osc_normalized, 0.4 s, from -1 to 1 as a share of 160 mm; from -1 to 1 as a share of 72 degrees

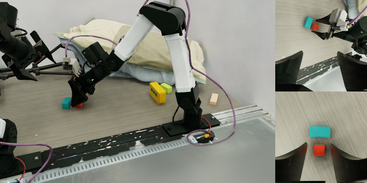R 280 54 33, 32 74 -59, 92 -40 -1, 61. L 207 155 210, 58 -48 -66, -1 -81 58, 87. Camera -699 160 580, 83 -31 -47, -35 -94 0

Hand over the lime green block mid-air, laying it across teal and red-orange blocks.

[-0.009, -0.158, 0.347, -0.024, 0.009, -0.083, -0.38, 0.000, 0.000, 0.000, 0.000, 0.000, 0.000, -0.98]
